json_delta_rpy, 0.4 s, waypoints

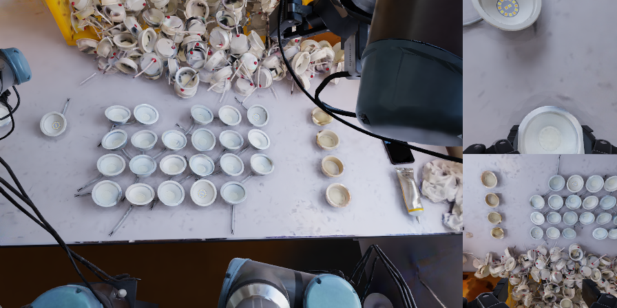R 350 -160 527, 45 1 -89, 0 100 1, 87. L 538 584 21, 1 0 -100, -90 43 -1, 72. Camera 1 3 861, 44 -10 -89, -5 -100 8

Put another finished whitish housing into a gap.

{"right": {"position": {"x": -0.1, "y": 0.1, "z": 0.0}, "rotation": {"roll": -0.1, "pitch": 0.0, "yaw": 0.1}}, "left": {"position": {"x": -0.9, "y": 0.0, "z": 2.0}, "rotation": {"roll": 0.0, "pitch": 0.5, "yaw": 0.0}, "grip": 0.36}}
